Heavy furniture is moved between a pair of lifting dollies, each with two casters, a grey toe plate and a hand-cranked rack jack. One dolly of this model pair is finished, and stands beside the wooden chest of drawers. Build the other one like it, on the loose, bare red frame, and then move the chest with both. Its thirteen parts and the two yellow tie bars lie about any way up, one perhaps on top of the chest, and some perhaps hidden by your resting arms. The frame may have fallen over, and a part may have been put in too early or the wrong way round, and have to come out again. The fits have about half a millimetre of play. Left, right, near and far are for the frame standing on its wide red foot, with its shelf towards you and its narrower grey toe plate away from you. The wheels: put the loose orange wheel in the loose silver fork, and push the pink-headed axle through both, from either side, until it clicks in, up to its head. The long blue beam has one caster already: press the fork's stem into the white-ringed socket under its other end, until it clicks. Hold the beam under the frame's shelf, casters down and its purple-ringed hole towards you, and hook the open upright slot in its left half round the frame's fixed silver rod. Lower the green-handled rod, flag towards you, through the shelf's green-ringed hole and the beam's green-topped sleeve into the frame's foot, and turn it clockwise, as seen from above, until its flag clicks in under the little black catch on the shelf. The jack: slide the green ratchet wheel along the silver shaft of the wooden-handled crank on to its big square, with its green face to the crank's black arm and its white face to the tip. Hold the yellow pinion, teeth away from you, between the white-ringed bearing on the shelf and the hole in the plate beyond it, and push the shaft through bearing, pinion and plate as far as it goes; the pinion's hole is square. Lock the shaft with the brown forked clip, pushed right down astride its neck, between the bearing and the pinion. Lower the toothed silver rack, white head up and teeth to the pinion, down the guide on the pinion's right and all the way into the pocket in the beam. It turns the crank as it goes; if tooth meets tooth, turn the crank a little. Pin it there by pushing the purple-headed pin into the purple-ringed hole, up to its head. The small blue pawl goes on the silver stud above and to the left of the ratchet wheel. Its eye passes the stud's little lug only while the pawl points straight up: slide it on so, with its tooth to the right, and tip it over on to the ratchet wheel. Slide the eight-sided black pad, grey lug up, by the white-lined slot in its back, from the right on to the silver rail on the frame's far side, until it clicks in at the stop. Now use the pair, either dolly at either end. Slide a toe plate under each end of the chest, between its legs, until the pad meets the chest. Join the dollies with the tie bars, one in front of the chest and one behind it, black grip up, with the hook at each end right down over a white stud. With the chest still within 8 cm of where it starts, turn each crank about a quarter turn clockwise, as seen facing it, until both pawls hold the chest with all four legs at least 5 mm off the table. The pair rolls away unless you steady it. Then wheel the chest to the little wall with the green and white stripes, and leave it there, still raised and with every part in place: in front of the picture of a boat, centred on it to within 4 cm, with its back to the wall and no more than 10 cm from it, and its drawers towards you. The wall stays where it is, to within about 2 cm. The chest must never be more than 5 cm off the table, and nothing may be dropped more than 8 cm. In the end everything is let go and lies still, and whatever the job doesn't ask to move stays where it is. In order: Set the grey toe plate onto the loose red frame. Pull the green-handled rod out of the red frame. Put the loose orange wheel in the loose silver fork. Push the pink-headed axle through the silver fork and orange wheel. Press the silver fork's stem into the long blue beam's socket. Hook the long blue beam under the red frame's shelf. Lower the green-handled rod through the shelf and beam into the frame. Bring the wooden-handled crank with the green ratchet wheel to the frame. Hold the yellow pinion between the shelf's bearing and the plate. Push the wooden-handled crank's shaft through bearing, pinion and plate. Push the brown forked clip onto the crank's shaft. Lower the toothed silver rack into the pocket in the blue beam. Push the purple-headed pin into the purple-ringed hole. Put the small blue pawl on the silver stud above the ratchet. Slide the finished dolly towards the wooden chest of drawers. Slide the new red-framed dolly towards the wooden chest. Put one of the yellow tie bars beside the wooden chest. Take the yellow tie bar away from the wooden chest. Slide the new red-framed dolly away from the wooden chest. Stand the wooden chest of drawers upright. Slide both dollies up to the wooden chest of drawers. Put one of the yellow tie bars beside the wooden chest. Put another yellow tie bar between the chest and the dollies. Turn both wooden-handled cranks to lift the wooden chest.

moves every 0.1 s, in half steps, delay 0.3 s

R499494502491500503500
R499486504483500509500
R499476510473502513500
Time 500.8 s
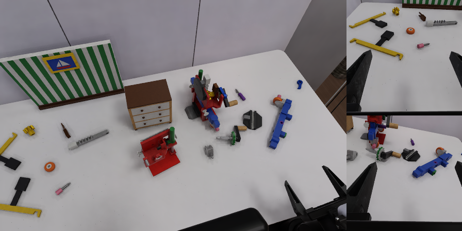C558 R581634291468501595593483532094 L423640248470511595595496530094

R497472516466504515500
R494472521464504516500
R495474524462504516500
R494478527463506514500
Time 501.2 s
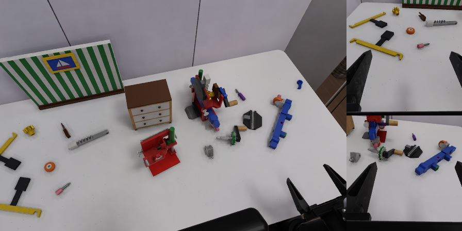C558 R582631292469513594595497531094 L423640248470511595595496530094

R487478530463504514500
R489480536463510514500
R485480537464506514500
R489486543463510514500
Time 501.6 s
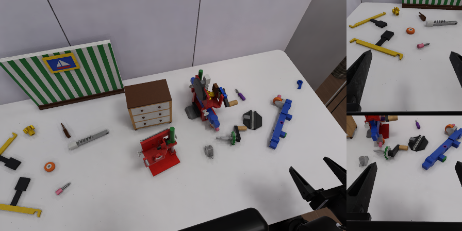C558 R581627296473532591596516523094 L423640248470511595595496530094

R500492550461518513500
R501496554461520511500
R485500550464512510500
R485504552464514510500
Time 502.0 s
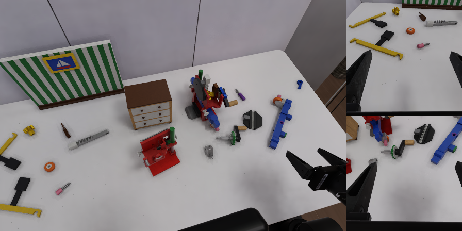C558 R580624303475550583594531509094 L423640248470511595595496530094

R485506552464516510500
R485512556464518508500
R485516556464518508500
R484522556464518508500
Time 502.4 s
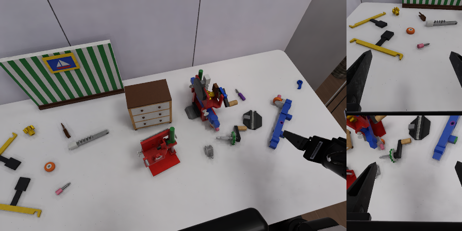C558 R578624312479566572591540490094 L423640248470511595595496530094

R483526558465518506500
R483532558465520504500
R484536556465520504500
R484542554465520504500
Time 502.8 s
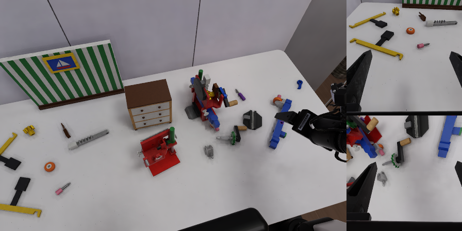C558 R576627322483580558585541468094 L423640248470511595595496530094

R484546554466522502500
R486552554466524501500
R485556552467524499500
R486562548467524499500
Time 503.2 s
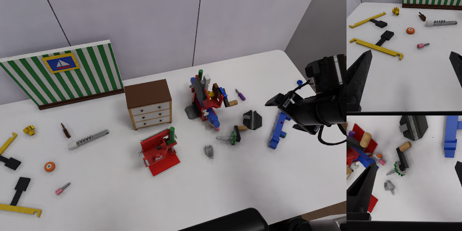C558 R574633331488590541577535446094 L423640248470511595595496530094

R487566544467522499500
R489568538470522495500
R490562533475520495500
R491552524478514496500
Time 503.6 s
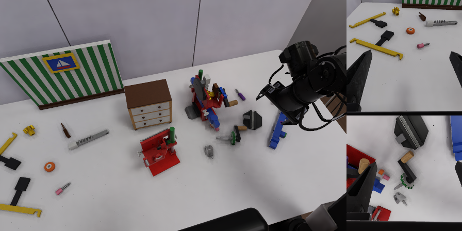C558 R572643340494597523565522427094 L423640248470511595595496530094

R492530514488506499500
R493524510492506498500
R493522508492508498500
R493522510492506498500
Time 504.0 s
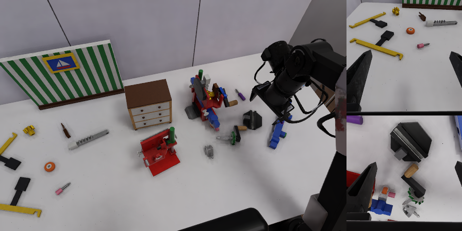C558 R572653344498600509556509418094 L423640248470511595595496530094

R493522508492504498500
R494520507492504498500
R494516507494504498500
R494516507494504498500
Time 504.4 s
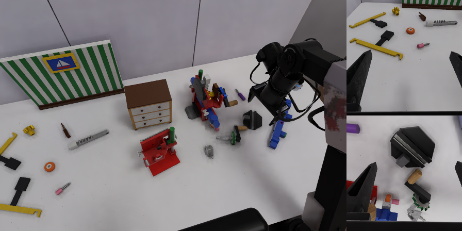C558 R571656346499600505551505414094 L423640248470511595595496530094

R494516507494504498500
R494512505
R495506503
R496500501
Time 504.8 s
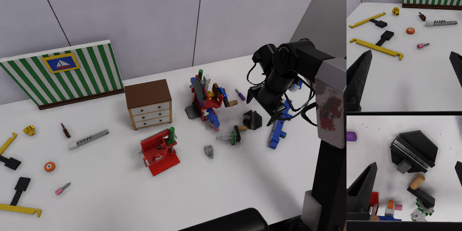C558 R571659347500600501548500412094 L423640248470511595595496530094

R496498501
R496498501
R496498501
R496498501
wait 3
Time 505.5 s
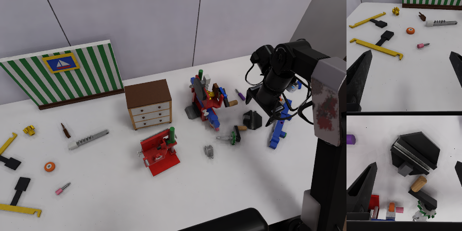C558 R571660347501600500548500412094 L423640248470511595595496530094

hold
R495512496499500502491
R492524493499500504491
R493528489499498504494
R495520490
R496516493
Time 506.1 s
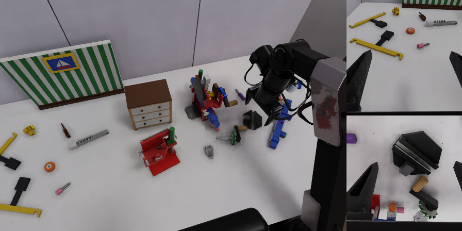C558 R570661347500600500548500412086 L423640248470511595595496530094

R497514497
R499516498
R499516496
R499518496
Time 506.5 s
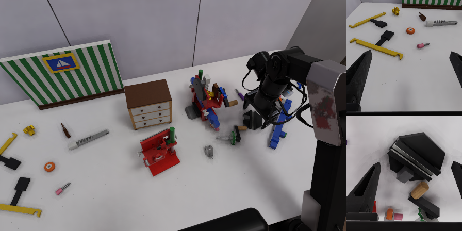C558 R569665346500600500549500413085 L423640248470511595595496530094

R499512496
R499506498
R499504498
R499504498498500501460
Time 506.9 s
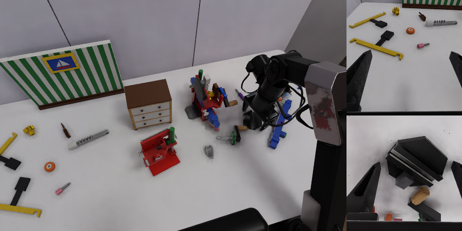C558 R570667346500600500549501413085 L423640248470511595595496530094

R499502498498500501460
R499502498499500502460
R501502498500500500460
R501502498498500499460
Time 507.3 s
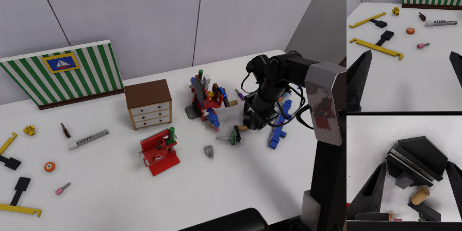C558 R569667346499600500549501413066 L423640248470511595595496530094

R501502498498500499460
hold
hold
hold
